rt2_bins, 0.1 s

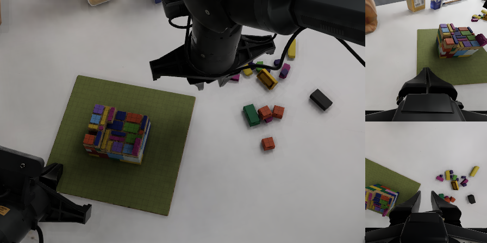R 326 -116 70, 8 0 -100, -4 -100 -1, 24. L 270 133 13, 62 -40 -68, -54 -84 0, 0. Camera 8 -3 688, 39 -9 -92, -27 -96 -2

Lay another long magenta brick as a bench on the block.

0 130 123 126 129 129 117 191 128 128 128 128 128 128 255
